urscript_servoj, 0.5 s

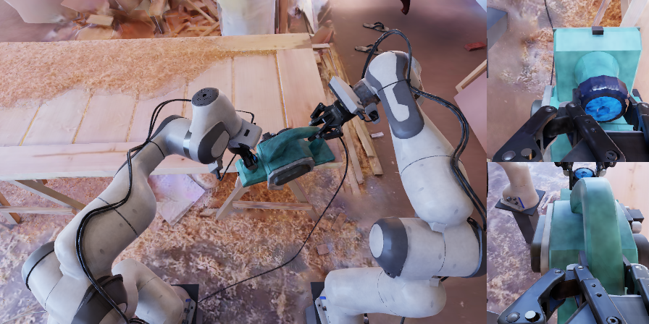R joints -3 -9 -5 -104 45 75 69, 447 -187 963, -22 74 -64, 96 28 -1, 33. L joints -37 -22 2 -121 -14 113 42, 387 3 902, 7 -33 -94, 96 27 -2, 45. Camera -119 24 1685, 54 1 -84, -1 -100 -2
servoj([-0.0549, -0.1516, -0.0815, -1.8183, 0.7941, 1.3049, 1.2048]) # right
rq_move(158) # right
servoj([-0.6381, -0.3772, 0.0325, -2.1050, -0.2530, 1.9689, 0.7364]) # left
rq_move(123) # left

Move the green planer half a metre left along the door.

servoj([-0.0617, -0.1417, -0.0939, -1.7309, 0.8336, 1.2439, 1.2694]) # right
rq_move(254) # right
servoj([-0.6304, -0.3650, 0.0372, -2.0152, -0.2438, 1.9007, 0.7487]) # left
rq_move(242) # left
